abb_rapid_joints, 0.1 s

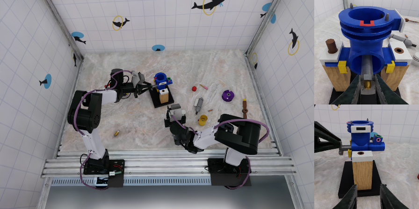R joints 69 97 26 59 56 9, 261 -32 138, 98 19 -11, 19 -98 1, 26. L joints -12 109 56 22 59 26, 402 79 131, 26 -93 -27, -96 -28 1, 16. Camera -174 2 945, 49 4 -87, 0 -100 -4
T_ROB_R: MoveAbsJ [69.3,96.6,25.7,59.3,56.3,8.8], vmax, fine, tool0;
T_ROB_R: g_MoveTo 26.0;
T_ROB_L: MoveAbsJ [-11.8,108.8,56.0,21.6,59.4,26.3], vmax, fine, tool0;
T_ROB_L: g_MoveTo 15.8;

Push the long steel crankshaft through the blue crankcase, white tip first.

T_ROB_R: g_MoveTo 25.5;
T_ROB_L: MoveAbsJ [-11.9,108.9,55.9,22.4,59.1,25.4], vmax, fine, tool0;
T_ROB_L: g_MoveTo 0.0;
